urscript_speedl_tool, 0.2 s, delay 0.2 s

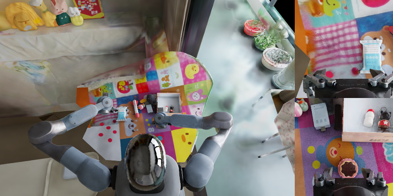R 67 1312 524, 0 96 26, 100 0 1, 69. L -315 1196 578, -14 95 27, 99 13 5, 102. Camera 1348, -2 86 50, 100 2 0

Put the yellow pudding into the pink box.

speedl(in_tool([-0.003, -0.005, -0.005, 0.02, 0.00, -0.01]), a=5) # right
rq_move(213) # right
speedl(in_tool([0.000, 0.000, 0.000, 0.00, 0.00, 0.00]), a=5) # left
rq_move(0) # left
